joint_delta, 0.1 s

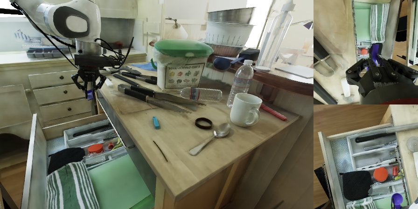R joints -89 15 85 -139 -20 131 -62, 447 -25 21, -14 2 -99, -95 29 14, 23. Camera 197 -636 312, 66 59 -48, 68 -73 4

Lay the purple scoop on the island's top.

R521519458559493470465478
